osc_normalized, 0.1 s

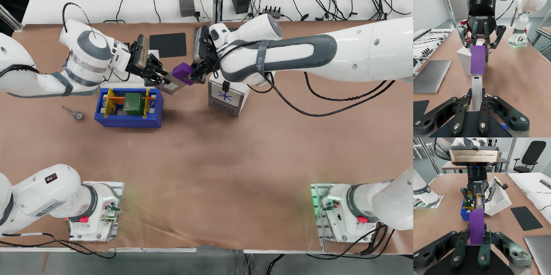R 459 115 273, 8 72 -69, 100 -9 2, 31. L 466 207 231, 0 -72 -70, -100 0 0, 25. Camera -16 32 933, 31 2 -95, 0 -100 -2

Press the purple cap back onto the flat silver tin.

[0.002, 0.037, -0.020, 0.006, 0.003, 0.008, 1.00, 0.000, 0.000, 0.000, 0.000, 0.000, 0.000, 1.00]
